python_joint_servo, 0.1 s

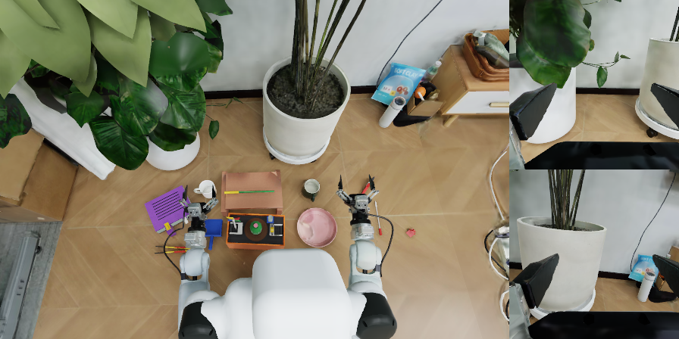R joints -94 83 47 134 8 -6 -6, 446 -320 534, 100 -6 7, -7 -99 14, 100. L joints 94 -77 -41 -130 -18 7 2, 458 273 485, 100 -3 1, -3 -100 2, 100. Camera 44 59 1506, 41 0 -91, -5 -100 -2
right.servo_j([-1.636, 1.445, 0.829, 2.331, 0.132, -0.108, -0.102])
right.gripper.move(0.100)
left.servo_j([1.632, -1.351, -0.717, -2.275, -0.314, 0.121, 0.031])
left.gripper.move(0.100)

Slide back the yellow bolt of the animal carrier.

right.servo_j([-1.613, 1.424, 0.815, 2.345, 0.127, -0.177, -0.109])
left.servo_j([1.645, -1.353, -0.730, -2.275, -0.327, 0.143, 0.027])
